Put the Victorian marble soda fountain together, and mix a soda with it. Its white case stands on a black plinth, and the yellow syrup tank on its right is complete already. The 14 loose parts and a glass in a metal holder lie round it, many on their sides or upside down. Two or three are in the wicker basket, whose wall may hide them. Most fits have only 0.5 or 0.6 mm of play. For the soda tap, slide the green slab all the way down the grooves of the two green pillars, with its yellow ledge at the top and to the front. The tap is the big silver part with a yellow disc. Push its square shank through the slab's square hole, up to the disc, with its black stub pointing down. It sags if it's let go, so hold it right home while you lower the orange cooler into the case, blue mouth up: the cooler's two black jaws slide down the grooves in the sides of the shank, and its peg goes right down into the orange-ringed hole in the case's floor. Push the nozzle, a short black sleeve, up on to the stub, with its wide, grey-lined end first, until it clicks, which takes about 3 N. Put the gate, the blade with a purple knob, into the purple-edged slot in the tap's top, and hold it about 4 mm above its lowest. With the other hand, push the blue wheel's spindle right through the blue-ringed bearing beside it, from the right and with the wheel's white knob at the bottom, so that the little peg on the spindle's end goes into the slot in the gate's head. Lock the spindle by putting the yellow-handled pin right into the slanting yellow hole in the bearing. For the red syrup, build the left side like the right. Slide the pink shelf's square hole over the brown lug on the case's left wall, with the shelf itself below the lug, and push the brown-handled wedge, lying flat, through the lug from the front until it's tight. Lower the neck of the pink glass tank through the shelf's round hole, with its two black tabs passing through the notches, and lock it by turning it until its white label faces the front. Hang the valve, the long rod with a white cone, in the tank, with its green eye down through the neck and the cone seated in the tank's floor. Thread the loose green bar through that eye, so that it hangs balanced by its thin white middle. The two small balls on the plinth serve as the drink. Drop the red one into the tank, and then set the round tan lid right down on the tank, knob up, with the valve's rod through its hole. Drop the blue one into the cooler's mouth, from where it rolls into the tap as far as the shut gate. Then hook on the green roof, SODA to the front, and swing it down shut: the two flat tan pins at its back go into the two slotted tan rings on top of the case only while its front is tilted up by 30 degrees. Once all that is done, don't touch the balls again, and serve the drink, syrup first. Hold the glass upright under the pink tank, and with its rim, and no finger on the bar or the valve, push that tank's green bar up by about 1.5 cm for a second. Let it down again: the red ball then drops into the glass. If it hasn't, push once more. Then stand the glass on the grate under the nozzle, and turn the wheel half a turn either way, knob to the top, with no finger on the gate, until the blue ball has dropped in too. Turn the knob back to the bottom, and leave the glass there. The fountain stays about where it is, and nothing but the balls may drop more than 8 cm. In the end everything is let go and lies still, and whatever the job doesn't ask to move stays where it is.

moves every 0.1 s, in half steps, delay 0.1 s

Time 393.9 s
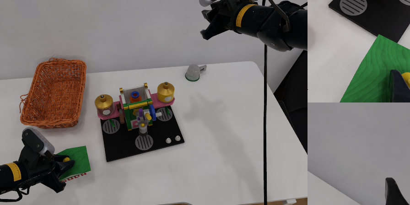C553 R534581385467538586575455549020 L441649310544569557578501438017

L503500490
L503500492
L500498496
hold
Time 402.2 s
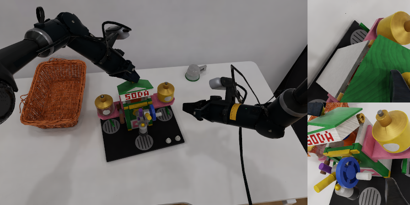C553 R523636348428548550569551551020 L484625364560579513569457441017

L495508510
L497506512
L497504508
L498502504
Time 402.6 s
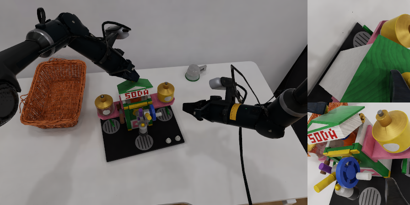C553 R523636348428548550569551551020 L484626365560579513569457441017

L498502502
hold
hold
hold
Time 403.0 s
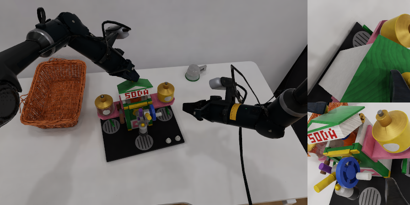C553 R523636348428548550569551551020 L484626366561579513569457442017

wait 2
L498502500504500502490
L500504498508500503490
L501506494517498506490
L503506490527498509490
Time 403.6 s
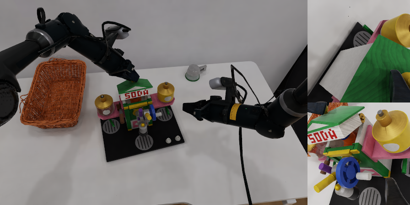C553 R523636348428548550569551551020 L484626365560579514569458441017

L503508488533498509490
L501508488533498509490
L501508488535498510490
L501510488535498510490
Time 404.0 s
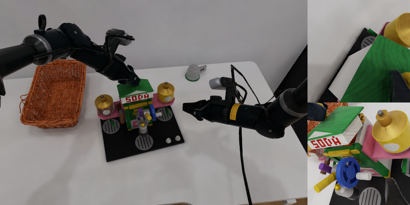C553 R523636348428548550569551551020 L485627363556578528571473435017

L501508492523500506490
L501508492523498506490
L501508490525498507490
L501508492521498506490
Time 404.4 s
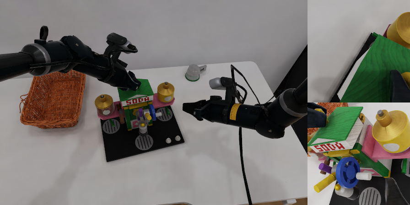C553 R523636348428548550569551551020 L485628361553575539571485432017

L501508492523498506490
L501510490525500507490
L501508492521500506490
L500506496514500505490
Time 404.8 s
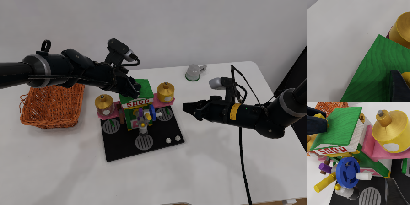C553 R523636348428548550569551551020 L485629360551571549572496430017

L500504498506498503490
hold
hold
L500504500
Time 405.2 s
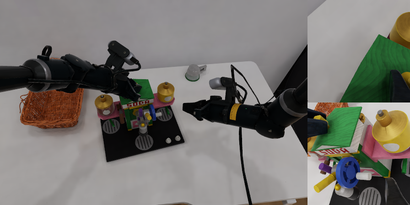C553 R523636348428548550569551551020 L486629360551570551571499430017

hold
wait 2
L498502498
L498500498
hold
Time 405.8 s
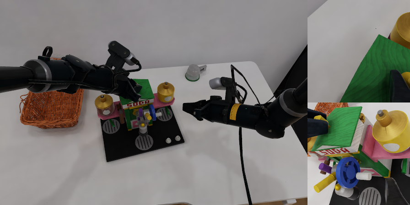C553 R523636348428548550569551551020 L486629360550569552572500430017

hold
L498500498498500500514
L498500498498500500510
L498500498500500500507
hold
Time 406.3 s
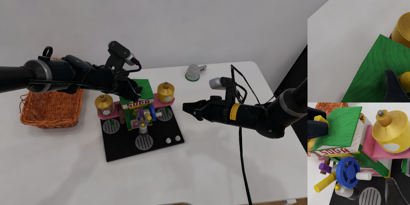C553 R523636348428548550569551551020 L485629360549570552572501431027

L500500496
L500500496
L491488489
L482476484
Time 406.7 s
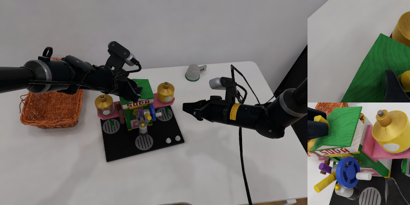C553 R523636348428548550569551551020 L485629360549570552572501431027

L476468479
L474466475
L486480480
L495492485
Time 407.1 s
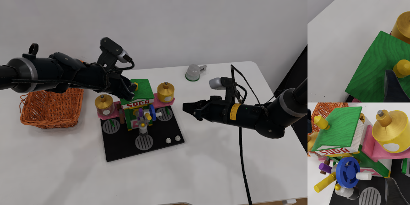C553 R523636348428548550569551551020 L481624357549569554573502431027

L501502492
L503504492
L503504492
L503504492
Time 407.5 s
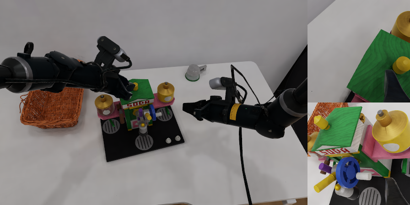C553 R523636348428548550569551551020 L480623357549569553573502431027

L503502494
hold
hold
hold
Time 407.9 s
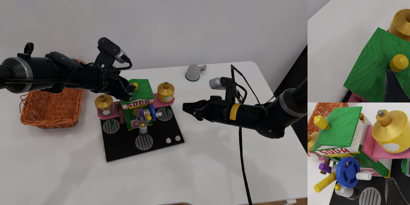C553 R523636348428548550569551551020 L481624356550569552572501431027

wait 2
R502500516506502497500
R504502535511506495500
R514506580521516488500
R522506619530526483500
R531508646535534475512
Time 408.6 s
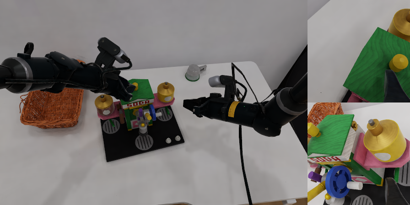C553 R525637354432546556573546551020 L481624356550570552572501431027

R537512653535538473512
R545516653531542469518
R549518652529546469513
R552526644523550468519
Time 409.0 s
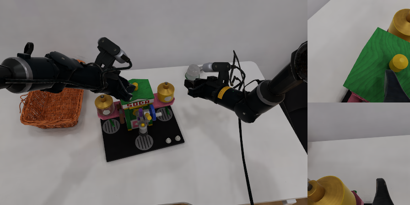C553 R531640379452542577588525541041 L481624356550569552572501431027

R552530636519550468514
R546540615511550471519
R540548599505548474513
R528558577496544481511
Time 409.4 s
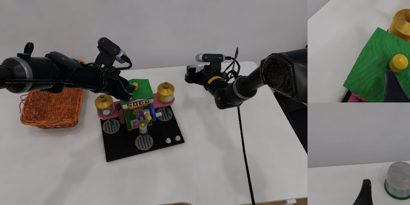C553 R539646400483539591598505517066 L481624356550569552572501431027

R518566562489542485506
R502574542483536492500
R489578531480530498500
R480564516482520502500
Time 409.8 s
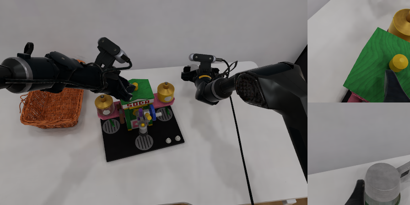C553 R543659410508544590600497493074 L481624356550569552572501431027

R477546510486512503500
R481520504492504503500
R485502505
R485494505
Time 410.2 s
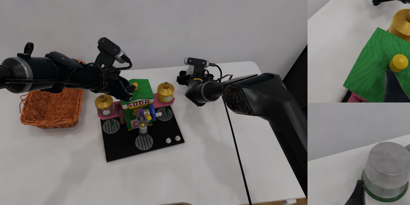C553 R542667411515550585599496485074 L481624356550569552572501431027

R487492507
R487492505
R487492505
R490494503
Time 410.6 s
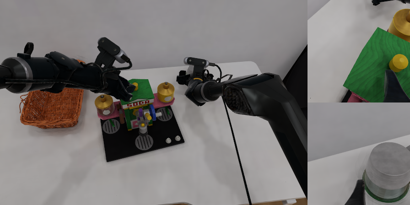C553 R541667411514550585599497486074 L481624356550569552572501431027

R492494503
R494494501
R496496502
R498496502
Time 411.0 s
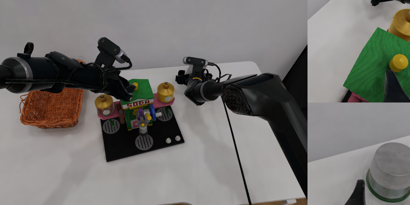C553 R540667411513551585599497486074 L481624356550569552572501431027

R500496502
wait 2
R503502506
R507504513502502500500
R510512523
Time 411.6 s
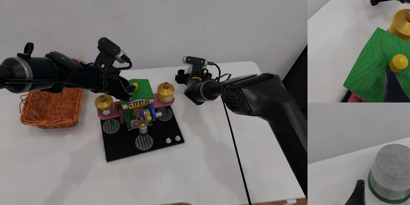C553 R540666412513550586599497487074 L481624356550569552572501431027

R511522525
R514528524
R514524516
R515520514
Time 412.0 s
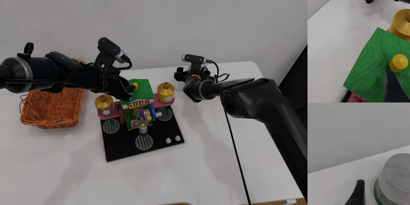C553 R539667416513549586599498487074 L481624356550569552572501431027

R513518511
R513518513
R513520513
R513518511
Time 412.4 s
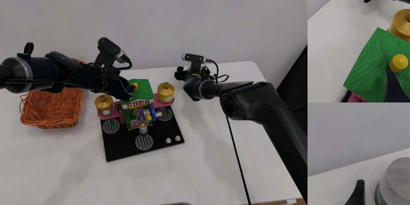C553 R540669419513549586599498487074 L481624356550569552572501431027

R513518509
R511516507
R512514503
R510512501
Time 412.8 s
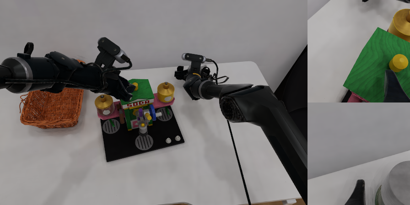C553 R540670420513549586599498487074 L481624356550569552572501431027

R510512499
R510512499
R510512499
R508510499
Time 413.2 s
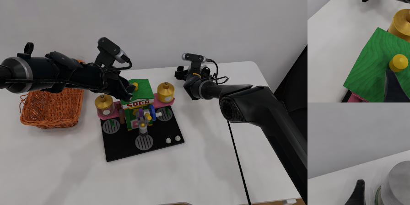C553 R541670421513549586599498486074 L481624356550569552572501431027

R506506499
hold
hold
hold
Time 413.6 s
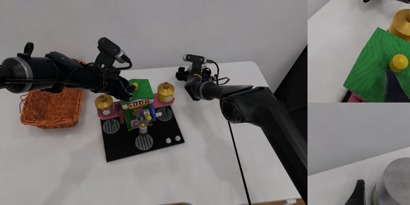C553 R542671420513550586599497486074 L481624356550569552572501431027

hold
R496500500502500500460
R494498499502500498460
R494494499500498498460
R494488499500500498460
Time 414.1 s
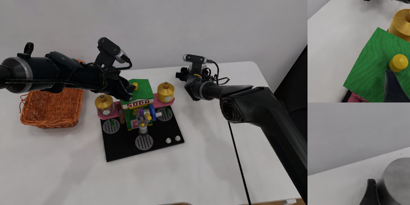C553 R542671420513550586599497486055 L481624356550569552572501431027

R496466498502500500460
R496442498502500498460
R498416500
R495392506
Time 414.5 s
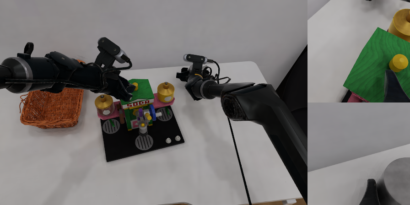C553 R542670419514551585599496486055 L481624356550569552572501431027

R495400508
R493420505
R494452503
R494474501
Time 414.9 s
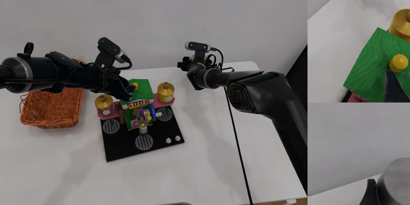C553 R542657420514550586599497485055 L481624356550569552572501431027

R494482499
R494482501
R494480501
R494478503
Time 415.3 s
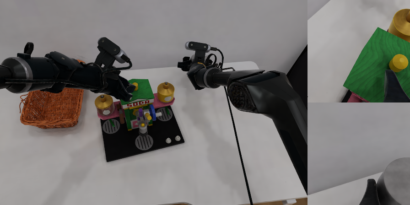C553 R542657420514550585599497485055 L481624356550569552572501431027

R494480503
R496486504
R496492502
hold
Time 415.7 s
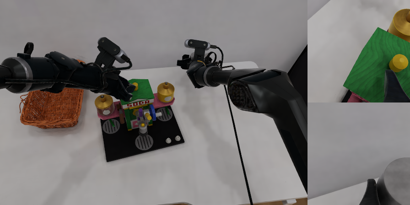C553 R541655420514549586599497486055 L481624356550569552572501431027

hold
hold
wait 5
R507486493499504510490 L490500503498490500500
R510472485498508518490 L479500504496482502500
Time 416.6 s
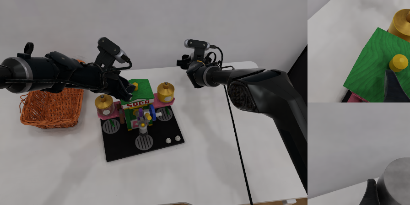C553 R541654420514550586599497486055 L481624356550569552572500431027

R514446459496518542490 L455494509496464500500
R515428437494526562490 L434492511498450500500
R513424411490532575490 L431484509502444496500
R511426397488534581490 L437476506507444493500
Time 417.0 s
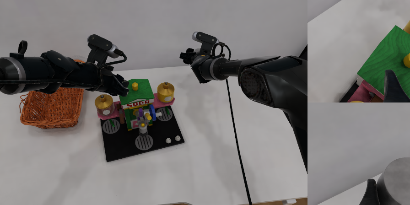C553 R542644413512553584595518475055 L474621358540570560584499446027

R498444379481532585490 L458468496511452487500
R487460368477530584490 L475462487514462483500
R474476359471528583490 L496462479514472483500
R478494403478516556490 L504474482514484483500
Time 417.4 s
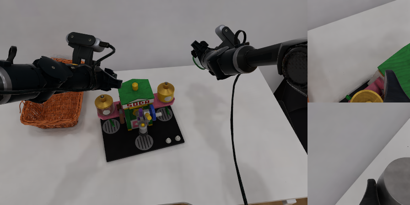C553 R543631394502563578571554455055 L468615357527564572595495469027

R470498400476514556490 L515472475516492480500
R458504385468514561490 L534468461517502472500
R444504358458518572490 L554458447518508466500
R431506352450516573490 L573458431512518459500
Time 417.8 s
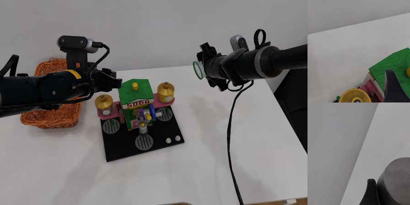C553 R538627377488570570545567440055 L470610353529556578596486474027

R425508350444518575490 L580460422508524459500
R422504355438516572490 L584468406501532454495
R420500357435516570490 L585472394495538453495
R420490361431514565490 L578478383483542450500
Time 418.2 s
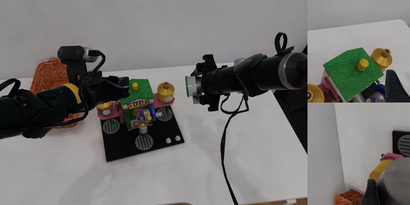C553 R527624355465577553510559420055 L481604341549544575587466463023

R419484365429512563490 L571480379473544449500
R424470378427514563490 L553482379461544448500
R427458386425516561490 L536482383453542447500
R432442399423518560490 L513480397445538450500
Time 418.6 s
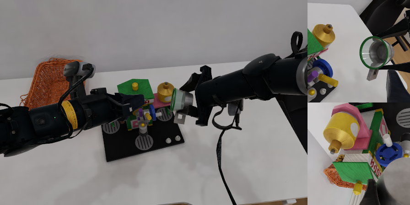C553 R515618337442575531487530405055 L491600323575536556564438454022

R437430407421518560490 L498476405439534451500
R448418422423518560490 L489478429448526462500
R454408435426520559490 L487484446459520472500
R468422455441516546490 L494492465478512484500
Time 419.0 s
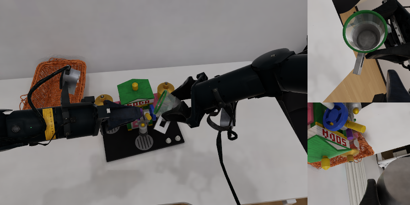C553 R505606325423562513474488404055 L490595312589529534540414469022

R477438467454512535490 L498498476489508491500
R488464479469506523490 L502502484494504495500
R493482485480502514490 L501504486496504496500
R495492487487500509490 L501504486496504498500
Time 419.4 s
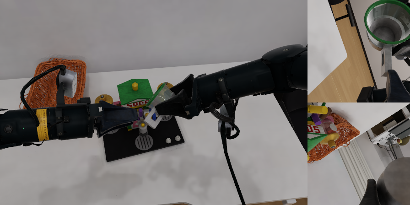C553 R503597322414551509470466411055 L489594310591527530535410473022

R495496489487498507490 L503504486
R495496489487498507490 L503504490
R495496487489498507490 L501502494
R497498492491498505490
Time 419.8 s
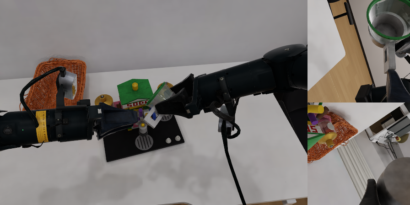C553 R502596321414550508471463412055 L489594309592527529534410474022

R499502494494500503490
R498504496
R500506498
R500508498
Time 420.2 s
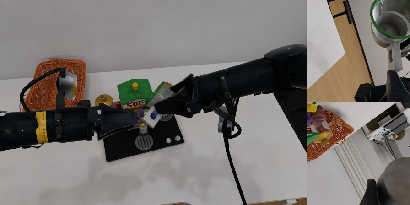C553 R502595321412548507472461412055 L490594308592526528534410474022

R500506498
R500504498
hold
hold
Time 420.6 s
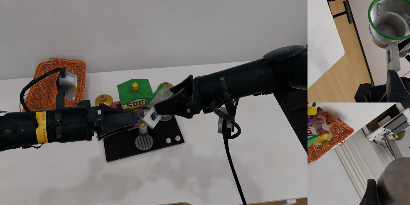C553 R502596320413548506472460413055 L490594308592526528534410474022

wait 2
L506502503
L512502503
L521504506500502500500
L529504511
L531502515
L520498516
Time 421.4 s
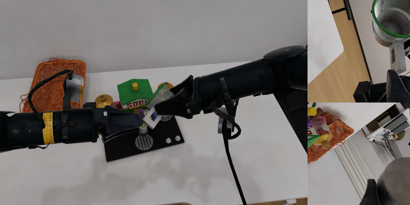C553 R502596320413548506472460413055 L492596308593527526533409475022

L516498516
L517498514506500501500
L521498514
L521498514
